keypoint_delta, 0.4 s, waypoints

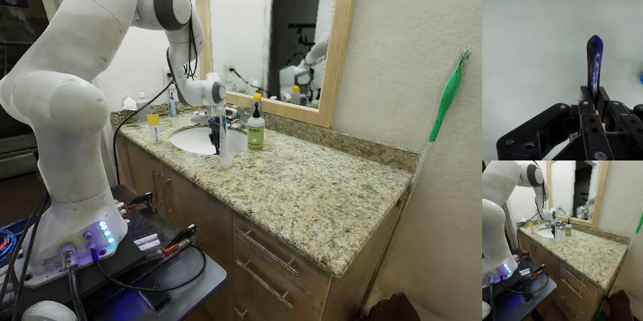R -98 452 1001, 4 99 -16, -61 15 78, 12. Camera 382, 0 44 90, 100 -1 0

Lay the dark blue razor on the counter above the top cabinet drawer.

R516366455492502513507498494
